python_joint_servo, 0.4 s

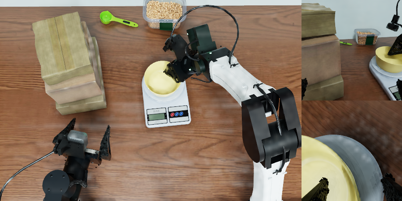R joints 21 124 88 -25 -21 -15, 467 -24 68, 31 49 -82, 66 -73 -18, 49. L joints -4 1 1 -5 10 0, 238 205 186, 97 -22 -9, -22 -98 2, 89. Camera 39 34 921, 35 2 -94, 0 -100 -2
right.servo_j([0.366, 2.166, 1.542, -0.439, -0.372, -0.260])
right.gripper.move(0.049)
left.servo_j([-0.070, 0.017, 0.013, -0.090, 0.168, -0.003])
left.gripper.move(0.089)

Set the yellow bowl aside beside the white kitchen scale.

right.servo_j([0.367, 2.161, 1.532, -0.422, -0.352, -0.238])
right.gripper.move(0.000)
